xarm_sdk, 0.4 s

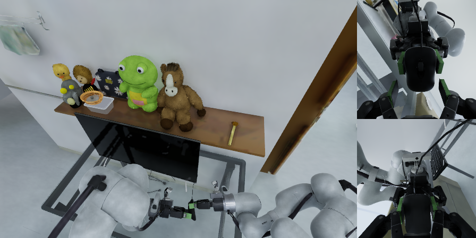R 261 -13 158, 5 100 -8, 46 -10 -88, 52. L 223 -11 133, -22 -98 0, -46 10 88, 80. Camera -76 39 1141, 70 -2 -71, -6 -100 -3
right.set_servo_cartesian([261.0, -12.7, 157.7, -95.3, -27.3, -0.5])
right.set_gripper_position(501)
left.set_servo_cartesian([222.5, -10.7, 132.7, 90.1, -28.1, -12.6])
left.set_gripper_position(775)

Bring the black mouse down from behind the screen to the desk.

right.set_servo_cartesian([260.9, -12.8, 158.0, -95.2, -27.3, -0.5])
right.set_gripper_position(114)
left.set_servo_cartesian([223.0, -10.7, 136.2, 90.1, -28.2, -12.4])
left.set_gripper_position(772)
